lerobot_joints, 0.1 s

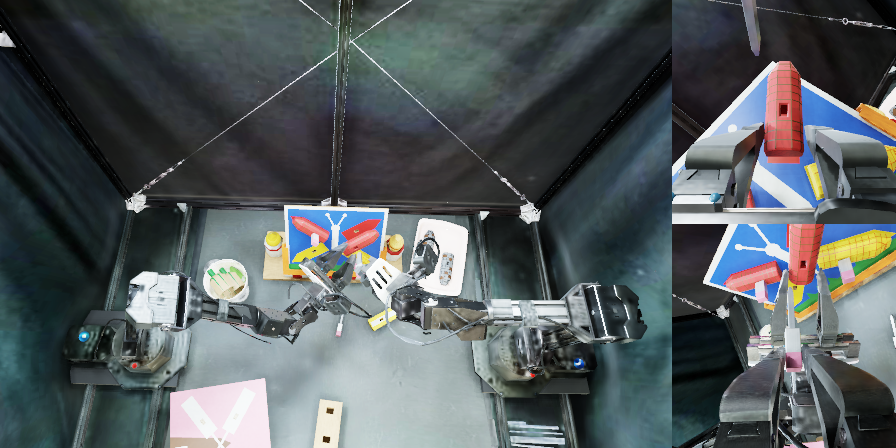R joints 0 -12 13 -43 61 142, 120 -57 303, 59 47 -65, -36 -57 -74, 11. L joints 4 20 25 128 66 -100, 203 -32 217, 77 -63 11, -37 -58 -73, 31. Camera -217 18 1244, 43 -2 -90, 2 -100 3
{"right_j1.pos": 0.3, "right_j2.pos": -11.8, "right_j3.pos": 12.9, "right_j4.pos": -43.4, "right_j5.pos": 61.1, "right_j6.pos": 142.4, "right_grip.pos": 17, "left_j1.pos": 4.3, "left_j2.pos": 19.7, "left_j3.pos": 25.3, "left_j4.pos": 128.3, "left_j5.pos": 66.4, "left_j6.pos": -99.9, "left_grip.pos": 45}

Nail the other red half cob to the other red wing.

{"right_j1.pos": -1.5, "right_j2.pos": -11.2, "right_j3.pos": 13.6, "right_j4.pos": -42.9, "right_j5.pos": 59.0, "right_j6.pos": 141.1, "right_grip.pos": 0, "left_j1.pos": 6.0, "left_j2.pos": 21.0, "left_j3.pos": 24.6, "left_j4.pos": 129.9, "left_j5.pos": 66.2, "left_j6.pos": -101.0, "left_grip.pos": 0}
